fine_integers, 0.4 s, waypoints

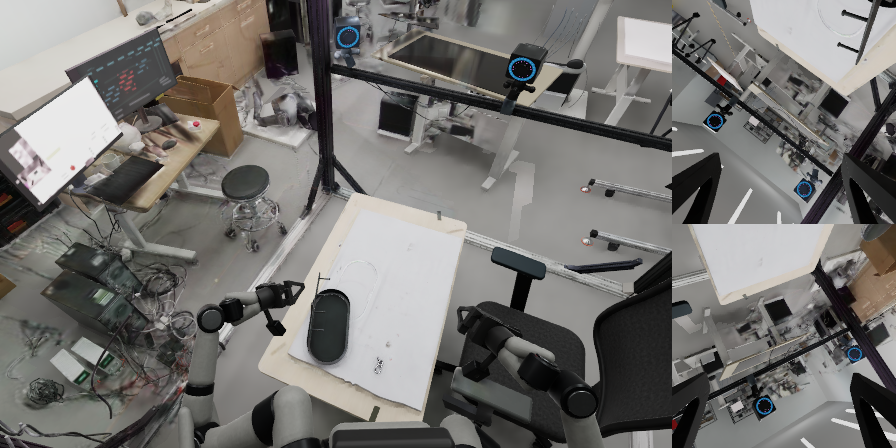R 282 -252 501, 79 12 -60, 23 85 47, 89. L 443 211 396, 60 -64 -48, 30 74 -60, 77. Camera -89 72 1293, 65 1 -76, -2 -100 -2
28188,-25209,50122,5373,21835,4226,8926,44257,21073,39565,669,22186,-9315,7698

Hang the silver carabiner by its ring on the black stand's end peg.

28188,-25209,50122,5373,21835,4226,8926,49319,10816,33481,1860,23248,-9227,7205
